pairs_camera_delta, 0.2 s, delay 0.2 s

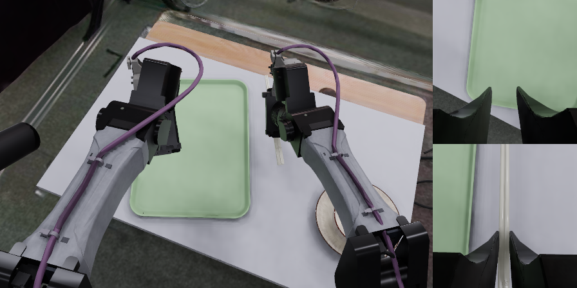R 134 -47 862, -6 -22 97, 100 -5 4, 11. L -114 1 752, -10 -6 99, 99 -14 9, 29. Camera 837, 0 -48 -88

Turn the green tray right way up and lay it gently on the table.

R: position x=-53 y=+15 z=-4 rotation rx=+0.9 ry=+2.1 rz=+3.4 grip=-11 | L: position x=-74 y=-3 z=-36 rotation rx=-1.7 ry=-3.4 rz=+3.8 grip=+1
